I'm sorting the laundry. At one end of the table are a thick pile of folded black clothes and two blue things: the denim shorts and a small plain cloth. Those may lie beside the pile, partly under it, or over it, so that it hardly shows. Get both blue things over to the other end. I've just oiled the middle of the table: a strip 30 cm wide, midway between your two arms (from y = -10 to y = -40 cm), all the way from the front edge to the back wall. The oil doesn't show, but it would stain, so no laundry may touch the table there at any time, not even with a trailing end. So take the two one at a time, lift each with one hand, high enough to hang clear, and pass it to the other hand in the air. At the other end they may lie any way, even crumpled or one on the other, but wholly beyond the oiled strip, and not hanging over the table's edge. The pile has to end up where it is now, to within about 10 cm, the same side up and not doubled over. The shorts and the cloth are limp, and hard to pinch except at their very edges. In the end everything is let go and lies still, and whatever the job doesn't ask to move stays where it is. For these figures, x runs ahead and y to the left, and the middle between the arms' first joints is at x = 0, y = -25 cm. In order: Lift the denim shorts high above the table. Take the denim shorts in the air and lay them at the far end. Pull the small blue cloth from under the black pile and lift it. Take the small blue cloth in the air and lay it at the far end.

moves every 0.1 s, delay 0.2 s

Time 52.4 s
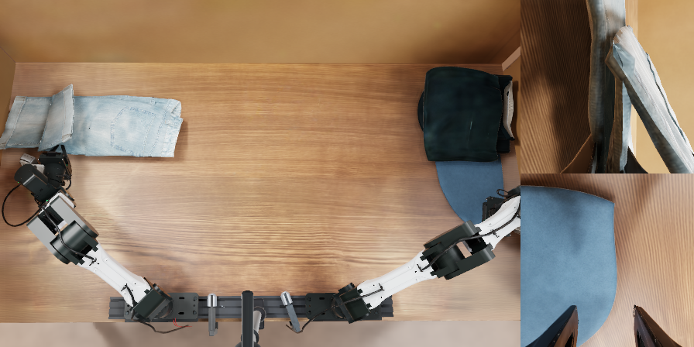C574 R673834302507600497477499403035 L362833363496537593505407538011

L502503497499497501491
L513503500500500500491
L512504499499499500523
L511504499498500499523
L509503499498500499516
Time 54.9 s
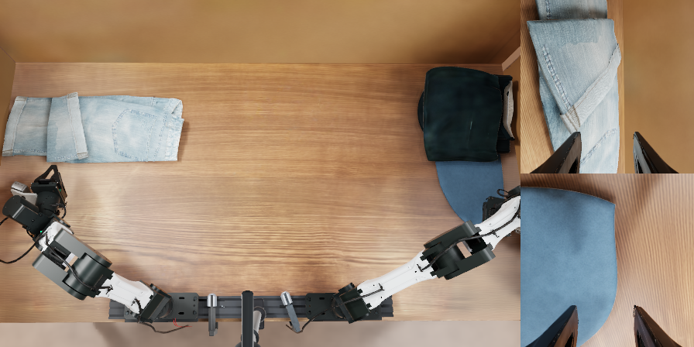C574 R673834302507600498477499403035 L367815338494538592505408538033

L497501496
L497501496
L496501496
L497501496
L498501498
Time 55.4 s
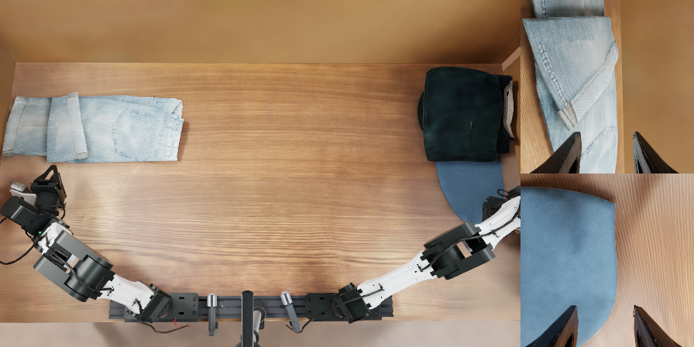C574 R673834302507600498477499403035 L367815337495537593505408538033

hold
hold
hold
hold
hold
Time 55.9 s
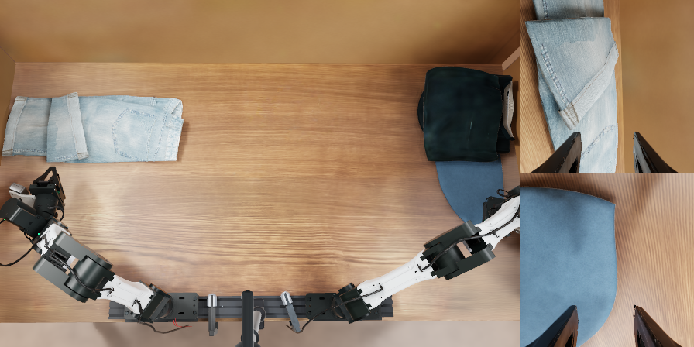C574 R673834302508600498477500403035 L367815337495537593505407537033

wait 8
R499503499
R499506498
R499509497
R496511495
R493514494
R493511494
R493511495
R494511496
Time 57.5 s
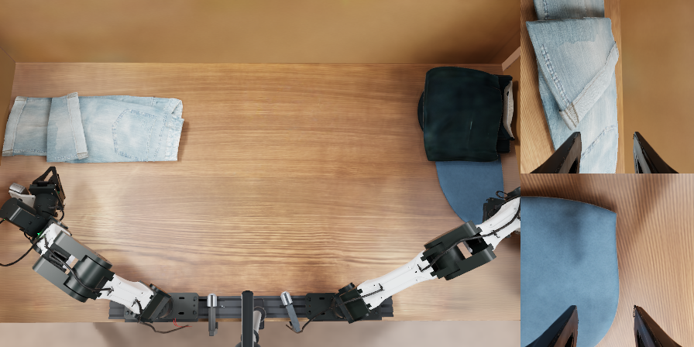C574 R674836302508600498476500403035 L367815337495537593505407537033

R494512495
R494512495
R494512495
R494514496
R494513496498499502500
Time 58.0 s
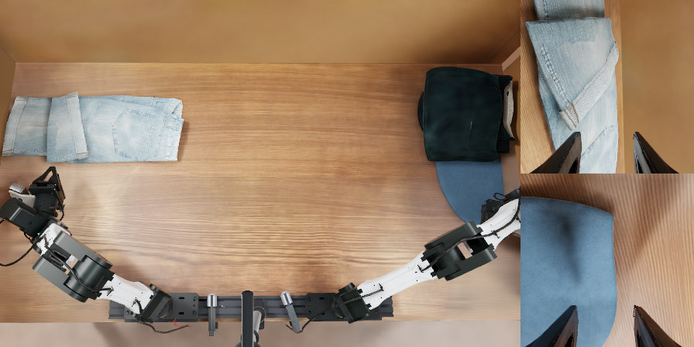C574 R674839301509600499476501403035 L367815337495537593505407537033

R493515496498499503500
R493517496498499503500
R493517496498499503500
R493517495498499503500
R493516495
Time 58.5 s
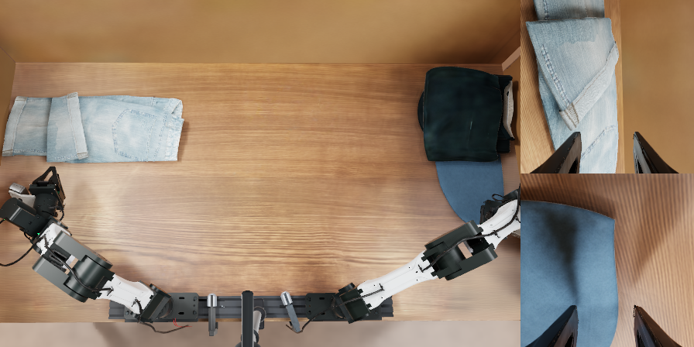C574 R675841301509600498476501403035 L367815337495537593505407537033

R493515495
R493517495
R493519495498500503500
R500500500500500500500
hold
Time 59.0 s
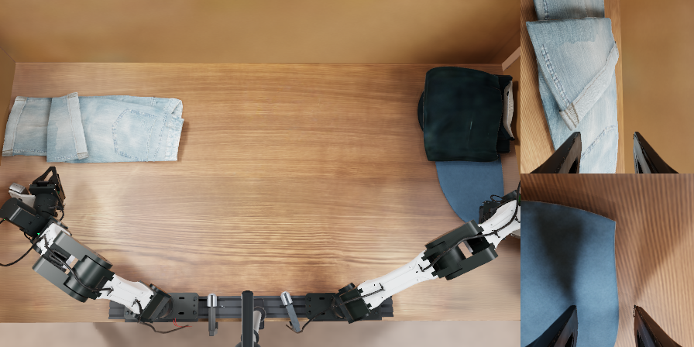C574 R675843301509600499476501403035 L367815337495537593505407537033

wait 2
R500501500500500500465
R500501500500500500465
R499503498499500500488
R498503500499500500492
R498503499499500501492
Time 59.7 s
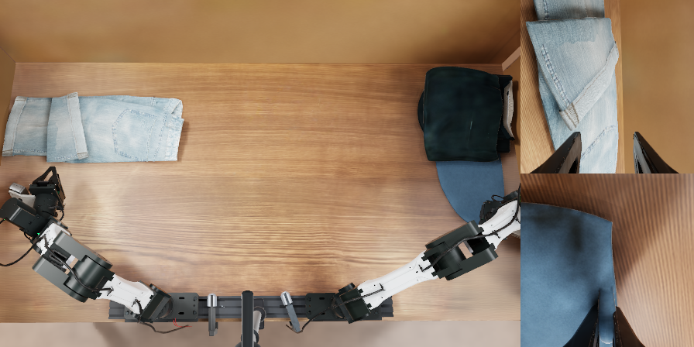C574 R675842301510600499477502403009 L367815337495537593505407537033

R498503499499500500492
R498503499
R498503499
R498502499
R498502499
R498501499
R498501498
R498501498
R498501498
R498501498
R498501498
R498501498
R498501498
R498498495
R497494492
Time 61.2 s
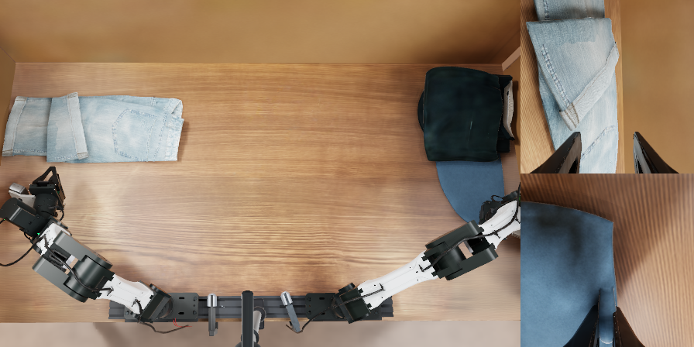C574 R675843301510600499478502403009 L367815337495537593505407537033

R496490484
R496486476
R496485465
R498484457
R501484462
R502483465
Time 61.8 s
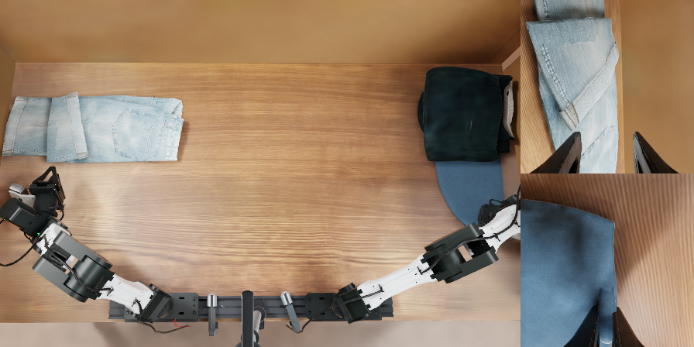C574 R673842296508600500477502403009 L367815337495537593505407537033

R503482470
R503482471
R504481474499499497493
R505481480499499497493
R505481484499499496493
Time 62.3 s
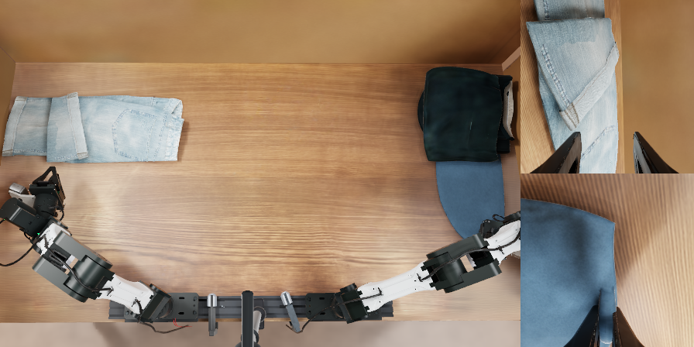C574 R672842286506600499475501403009 L367815337495537593505407537033

R504481485500499496493
R504480484500499496493
R505480483500499496493
R505479484500498496493
R505479488500498496493
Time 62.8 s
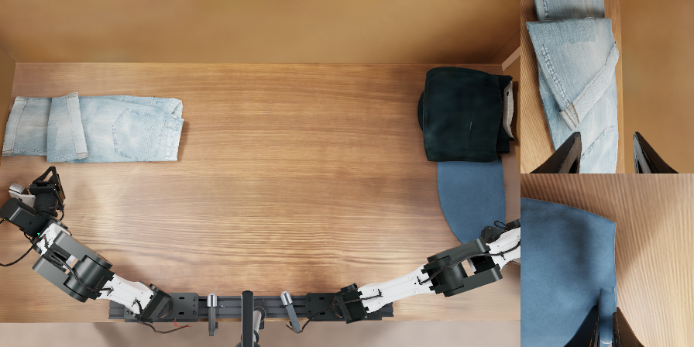C574 R672842282505600499475500403009 L367815337495537593505407537033

R505479492500498496493
R505479495500498496493
R505479496500499495493
R505479496500499495493
R505479496500499496493
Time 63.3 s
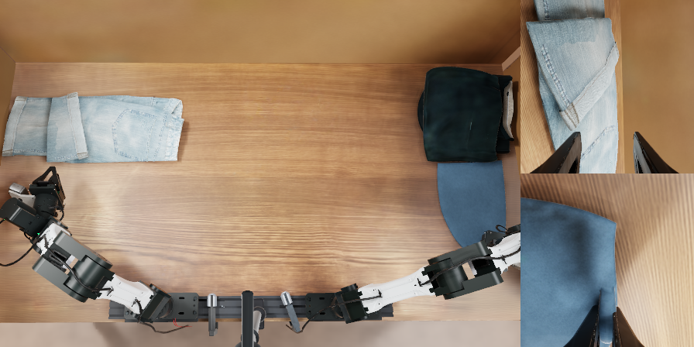C574 R672841280505600499475500403009 L367815337495537593505407537033

R505482497500499496493
R503489498
R502494498
R500498499
hold
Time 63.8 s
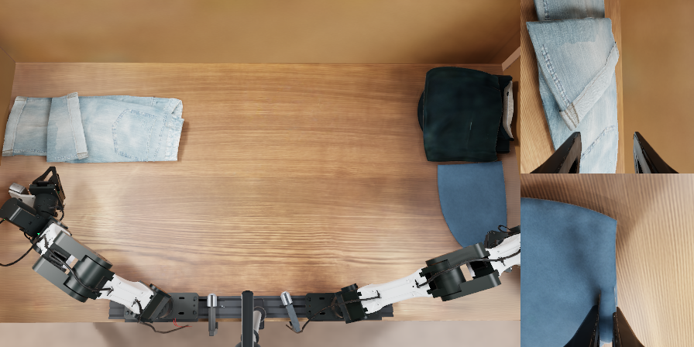C574 R673837279509600499476501403009 L367815337495537593505407537033

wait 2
R500494500500499498493 L502499500
R500489500500499496492 L503498500500501501500
R497478500499497493493 L507496499501502502500
R496471501498495490492 L511494499501503504500
R496464503497493487493 L516491498502505505500
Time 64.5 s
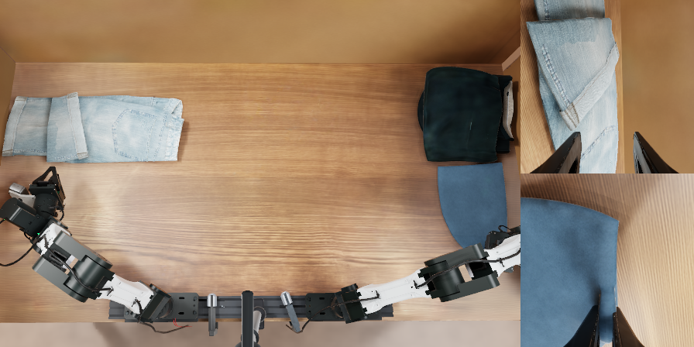C574 R672832278514599499477502403009 L367815337495537593505407538033

R496461504496492486493 L520489498503506506500
R495466506496492487493 L522486499503507507500
R495467507496491487493 L525482499504508508505
R495466506495491487493 L527480499504509509505
R496467506495491487493 L529481499504509509500
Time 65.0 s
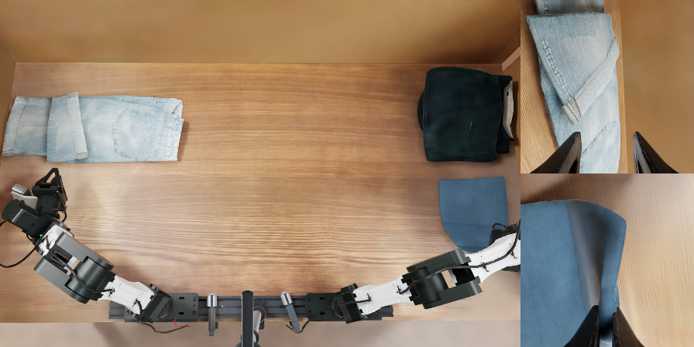C574 R671817278531595497484502401009 L369814335496537593509407537035

R496463508495490486493 L532480500505511509500
R495462509494488485493 L535480500505512510500
R495469509494489487493 L533482500505511509500
R495468512493487487493 L535480499505511510505
R495467514492486488493 L537480499505512511505
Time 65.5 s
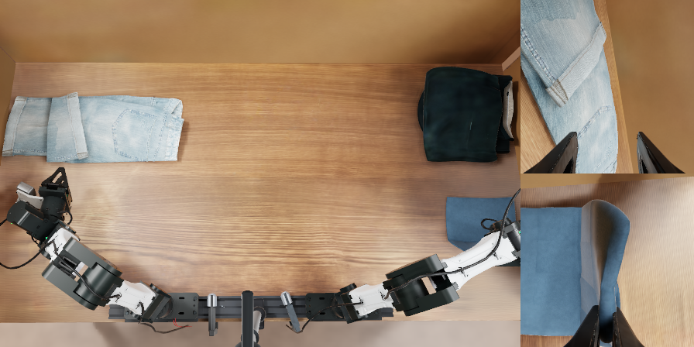C574 R668799279549587496497497400009 L377809334501533595520407532038

R496474513493487490493 L533482499505511510500
R496470515493486489493 L534483499505511510500
R495466517492484488493 L536484497505512510500
R496473516493487490493 L532485498504511508500
R497467516493486488493 L534483498505511509505
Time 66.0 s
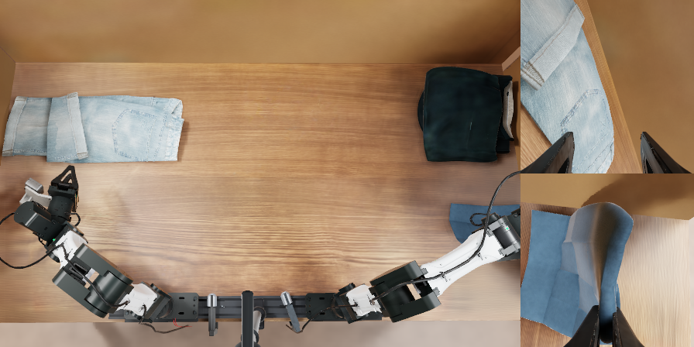C574 R665789283559581498512489401009 L385804334506529595530408526041

R497462518492484486493 L537484497505512510505
R498467517494487488493 L534487497504511508500
R496462519494485487493 L534486497504511509500
R496459521494484486493 L537486496504512509500
R498464519495486488493 L533489496504510508500
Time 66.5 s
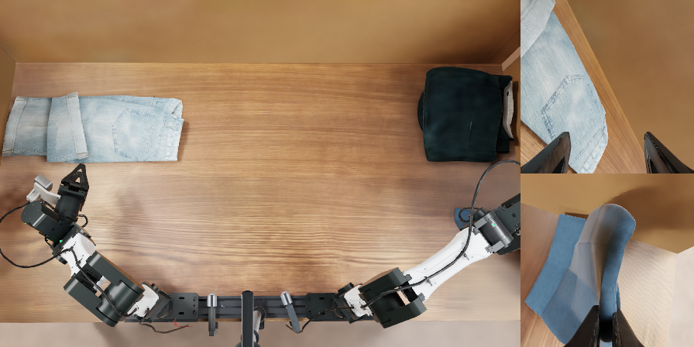C574 R662778287569573502528476407009 L394799333513526596542411518046

R495460522495484486493 L534486496505511509505
R492456525495482485493 L537487495504512510505
R486454532494479484493 L542484495505513511505
R482453533494478484493 L543482494506514513500
R480455535494477484493 L543484494506514512500
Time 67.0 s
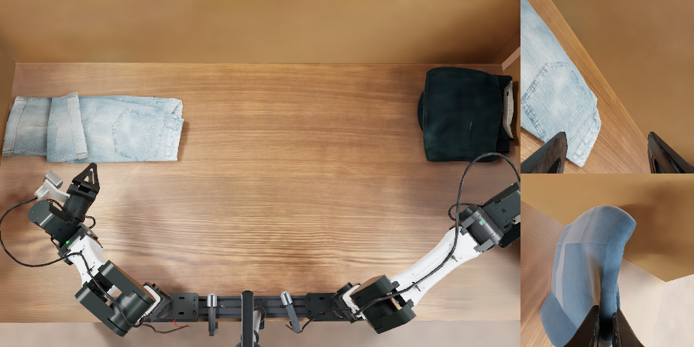C574 R658769293575565510542464417009 L403794333520524595551415511052

R478456536495476485493 L542485494506514512500
R476458538495476485493 L542486493506514512505
R476458539496476485493 L542486493505514512505
R484466530498482489493 L532491494504510509500
R483466529498482489493 L531490494505510510500
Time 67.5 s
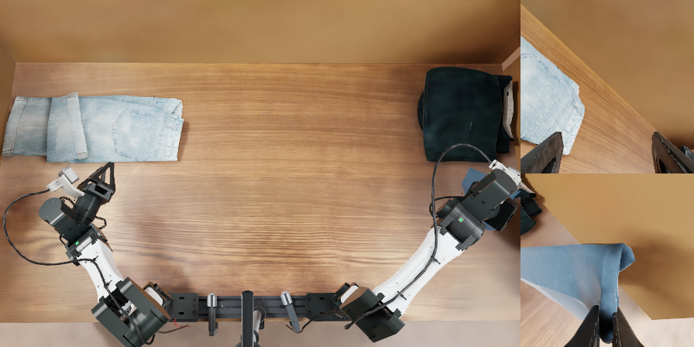C574 R648757305579556527559447439009 L417786331531522592563422497057

R480464532498480489493 L533489494505511510500
R482469529500483491493 L528491494504510508500
R479467530500481491493 L529488495506510509506
R475466533499479490493 L531485495506511510506
R468465537499475490493 L537481494507512512505
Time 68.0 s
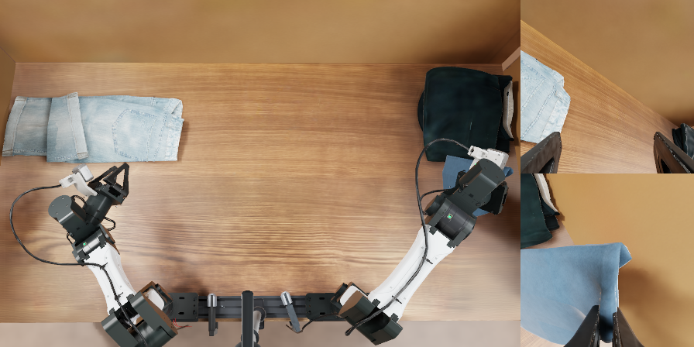C574 R642751312577551538563437455009 L425783330538522590568427489062

R464467537499473490493 L537478494508512513500
R459473535500471492493 L535475496509512514500
R456476534501470492493 L533474496509511515500
R453479532503469494493 L533475496509511515505
R451483531504469495493 L532475496510511515505
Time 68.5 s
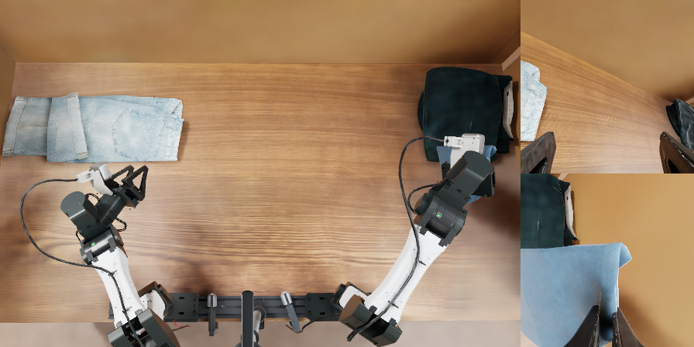C574 R630744322568547557567429479009 L439778328549523584572436476066

R450488531504468496493 L532475496510511515505
R449495531502468497493 L532476496510510514500
R449499532501468497493 L532476495510510514500
R448499532501467497493 L531476495510510514500
R446498531502467497493 L531476495510510514505
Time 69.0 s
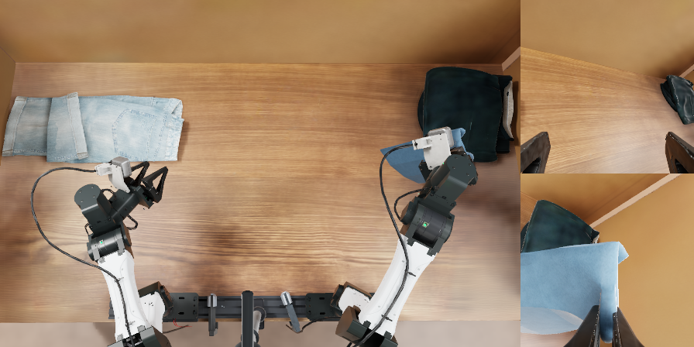C574 R616740328550543575566425498009 L450772327557525578576447462072

R444497529503467498493 L530476495510510514505
R443496527503467498493 L530476495510510513505
R442496525503466498493 L530476495510510513500
R440496522503467499493 L530477495510510513500
R439496519503467499493 L530479495509510512500
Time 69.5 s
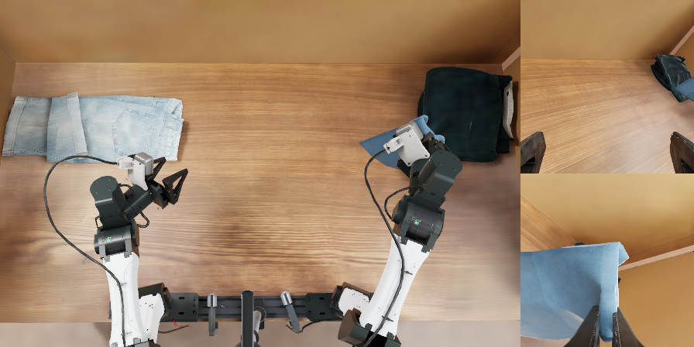C574 R597740337521542588559422523009 L464764325565528571575461447079

R453496515502474500493 L520485497507506509500
R453496512502475501493 L519487498507506509505
R450496511502474501492 L521487497506507510505
R455495510502476502492 L519488498506506508500
R451495508502475502493 L519486498507506508500
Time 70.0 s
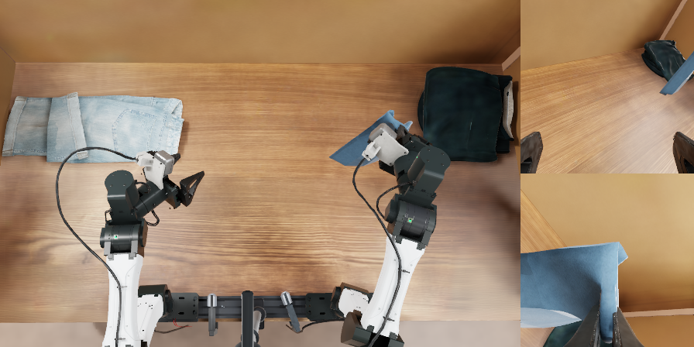C574 R584740340500542591550421536009 L473760324569532566573471438083

R447495507502474502493 L522486497507507509500
R452493507502476502493 L520487497506507508500
R450493506502475503493 L520486496507507508506
R447491505503474503493 L522486496506507509506
R452490505503476503493 L519487496506507507500
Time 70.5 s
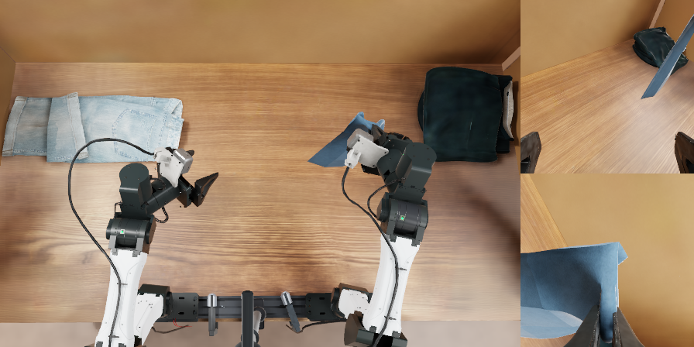C574 R568741340477543587539422549009 L481755323571535560569481430088

R450490503503475503493 L519486497507507507500
R447490503503474503493 L520487496506507508500
R452491503502476503493 L518488496506506507500
R454491502502477504493 L515488497506505506505
R456491501502478504493 L512490497505504505505
